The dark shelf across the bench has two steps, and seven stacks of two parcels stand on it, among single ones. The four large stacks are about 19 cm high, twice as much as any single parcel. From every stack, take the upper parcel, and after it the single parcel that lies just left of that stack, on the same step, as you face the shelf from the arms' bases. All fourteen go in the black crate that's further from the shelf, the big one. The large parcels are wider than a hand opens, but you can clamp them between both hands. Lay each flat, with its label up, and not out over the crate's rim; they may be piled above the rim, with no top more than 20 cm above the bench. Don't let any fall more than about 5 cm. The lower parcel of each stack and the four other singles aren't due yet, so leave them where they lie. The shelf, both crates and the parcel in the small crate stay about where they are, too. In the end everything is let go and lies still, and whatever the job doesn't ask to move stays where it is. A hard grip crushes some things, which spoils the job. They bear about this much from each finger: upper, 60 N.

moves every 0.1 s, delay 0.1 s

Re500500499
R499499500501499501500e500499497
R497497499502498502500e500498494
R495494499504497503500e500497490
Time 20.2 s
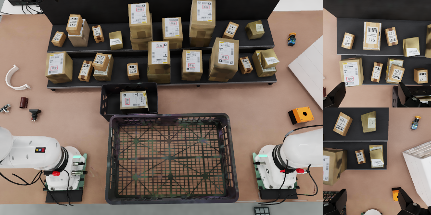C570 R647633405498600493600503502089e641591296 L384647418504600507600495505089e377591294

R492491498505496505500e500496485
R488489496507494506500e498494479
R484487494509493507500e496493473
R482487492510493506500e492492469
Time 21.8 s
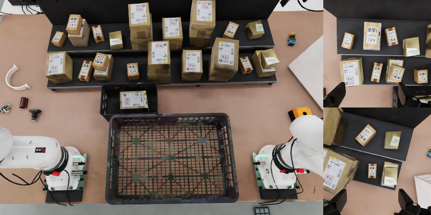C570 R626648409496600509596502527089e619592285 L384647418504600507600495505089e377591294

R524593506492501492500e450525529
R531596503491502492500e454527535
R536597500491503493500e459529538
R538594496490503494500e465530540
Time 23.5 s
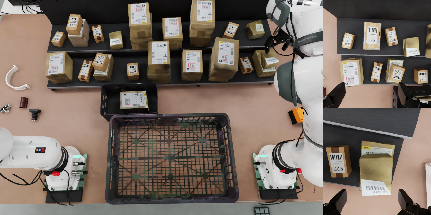C570 R646713403503598482598501521089e602607309 L384647418504600507600495505089e377591294

R504503503
R503502502
hold
hold
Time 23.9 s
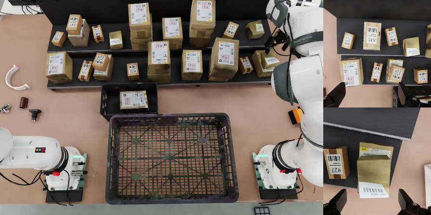C570 R647714403504598483598500521089e601608310 L384647418504600507600495505089e377591294

R499498501
R498497501
R498497501
R498498501
R499498500
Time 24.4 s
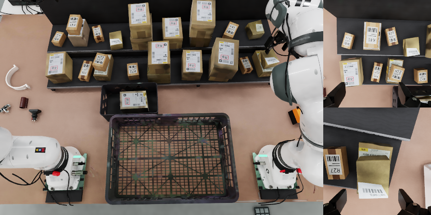C570 R647714404504598483598500521089e601608310 L384647418504600507600495505089e377591294

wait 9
R498499499
R499506501
R500513503500502500500
R501526503
R502538502
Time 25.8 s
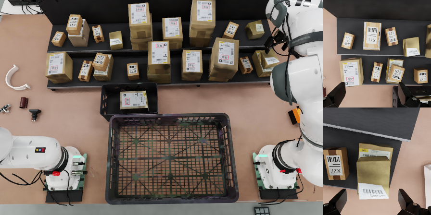C570 R646715404502598483598501520089e601609311 L384647418504600507600495505089e377591294

R504541502
R505542500
R505536499500500497500
R505531499501499497500
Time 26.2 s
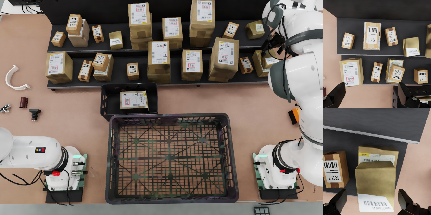C570 R645724404501598482598503518089e601611314 L384647418504600507600495505089e377591294

R505522500501499497476
R506515500501499497476
R506511501501499498478
R505509501501499498495
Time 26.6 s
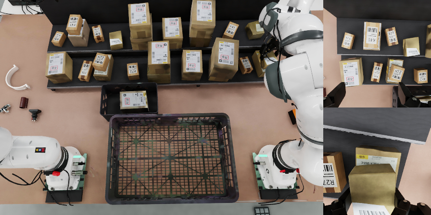C570 R645727404502598482598502519065e600613315 L384647418504600507600495505089e377591294

R505509500
R505509500
R505509500
R505508500
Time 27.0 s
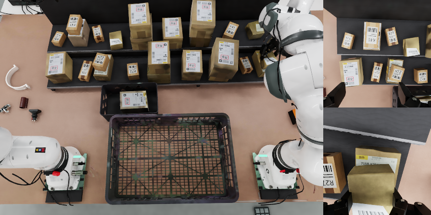C570 R645728404502598483598502519065e599613316 L384647418504600507600495505089e377591294

R505506500
R505504500
R504502499
R502501500500500500460
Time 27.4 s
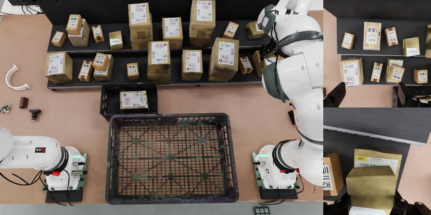C570 R646730404504598483598500519065e599614316 L384647418504600507600495505089e377591294

R501501500500500500460
R499490498500500500460
R497481496500500500460
R492467489500498500460
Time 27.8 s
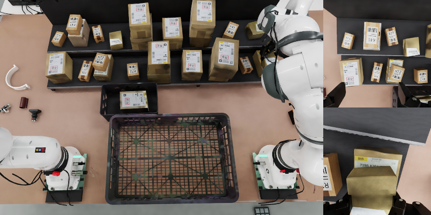C570 R647730404504599483598500519062e598614315 L384647418504600507600495505089e377591294

R486454482499496500460
R471455465498489501490
R457462450498484503490
R444475433497480504490
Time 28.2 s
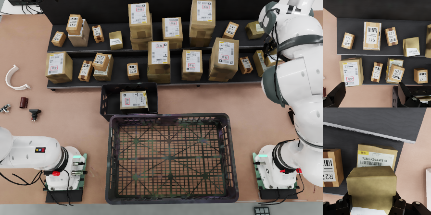C570 R644719401509599486596495527061e596610305 L384647418504600507600495505089e377591294

R438487423497477504490
R438496418497475504490
R442502417497474503490
R446504416496474501490
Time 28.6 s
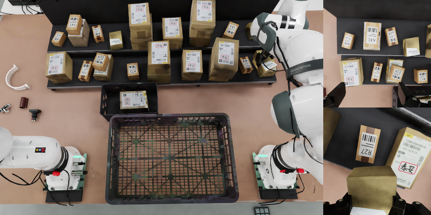C570 R626714382509599488587498548061e595603282 L384647418504600507600495505089e377591294

R448504417497474500490
R451502420498475499490
R452500422499475498490
R454498421499476497490
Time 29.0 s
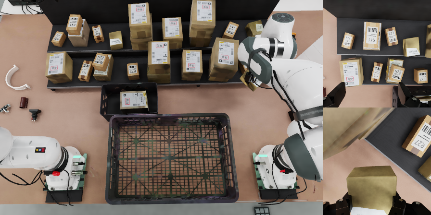C570 R608716361510599489571501570061e596603257 L384647418504600507600495505089e377591294

R454498420499476497490
R455498419499476497490
R456498419498476498490
R458498418498476498490
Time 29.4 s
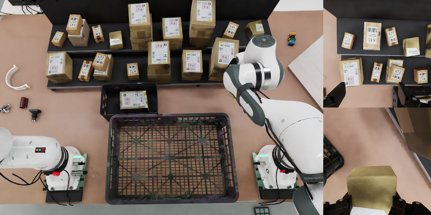C570 R590715340514599494551498586061e601610233 L384647418504600507600495505089e377591294

R460498418497477498490
R463499416497478499490
R465499415497480499490
R469500412497482498490
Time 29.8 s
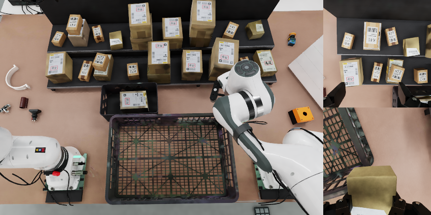C570 R575714318515599497528499596061e615617215 L384647418504600507600495505089e377591294

R473501411498484497490
R477502408498486496490
R480501407499488496490
R485503406499491496490
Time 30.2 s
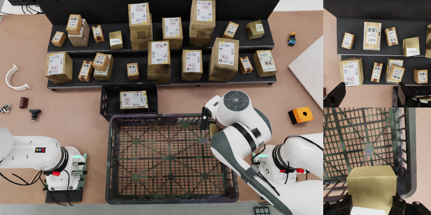C570 R564714293514599500509499600061e632623206 L384647418504600507600495505089e377591294

R488505406499493496490
R493519416499495496490
R496532427499496496490
R501553447499498495490
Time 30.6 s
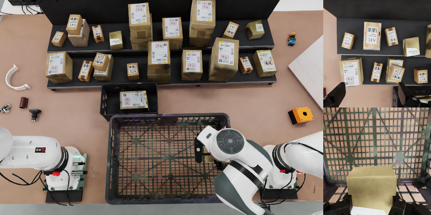C570 R557718267514599501499499600061e644629201 L384647418504600507600495505089e377591294

R504568463499500495490
R507570481499502496490
R510566492499503496490
R511549497498504496490
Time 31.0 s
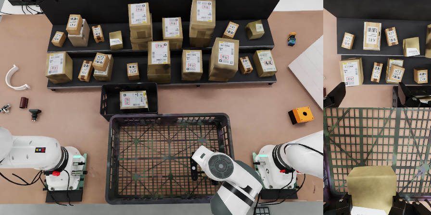C570 R556738260514599504496497600061e644634199 L384647418504600507600495505089e377591294

R511536497497503497490
R510519493496502497490
R509509490495501497490
R508503488495500497490
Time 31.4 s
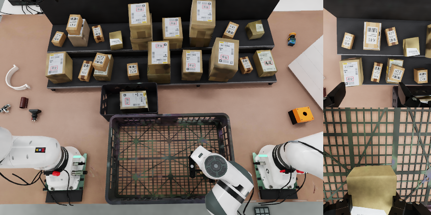C570 R557747263515599505498496600061e640637197 L384647418504600507600495505089e377591294

R508502486495500498490
R508502486495500498490
R508502486495501498490
R509502487496501497490
